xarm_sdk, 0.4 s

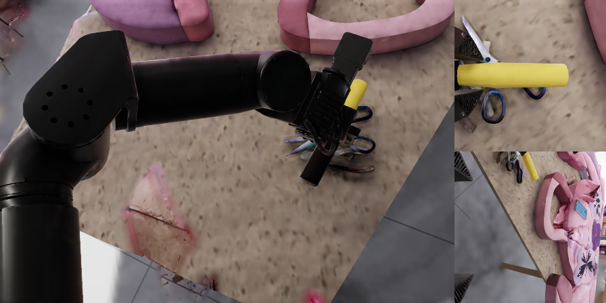R 267 -448 316, 75 29 -59, 36 -93 0, 103. L 471 -30 89, 22 -11 -97, -44 -90 0, 37. Camera 149 0 858, 34 22 -92, 7 -98 -21
right.set_servo_cartesian([267.1, -448.4, 316.0, -179.6, -54.0, 20.8])
right.set_gripper_position(850)
left.set_servo_cartesian([471.3, -30.5, 89.4, 179.9, -14.3, -26.0])
left.set_gripper_position(302)

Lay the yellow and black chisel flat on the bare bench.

left.set_servo_cartesian([464.0, -12.0, 104.2, 181.6, -12.0, -36.9])
left.set_gripper_position(0)
